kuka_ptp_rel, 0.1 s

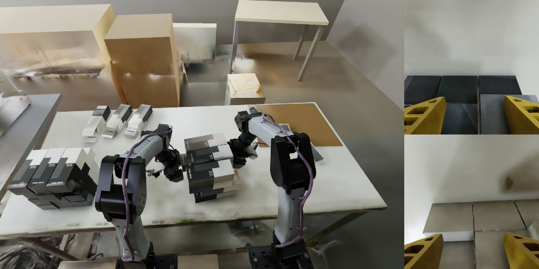R joints 8 119 92 -64 -22 90, 377 -113 75, -7 37 -93, -99 -15 2, 60. L joints -10 107 75 -54 20 -109, 338 112 74, 1 -35 -94, 99 13 -4, 60. Camera -95 42 810, 65 -4 -76, -7 -100 -1

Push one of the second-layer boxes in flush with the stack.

R: PTP_REL {A1 0.34, A2 0.13, A3 0.01, A4 0.08, A5 -0.70, A6 0.04}
R: GRIP(60.2)
L: PTP_REL {A1 -1.18, A2 0.31, A3 0.16, A4 0.88, A5 0.35, A6 -1.14}
L: GRIP(59.7)
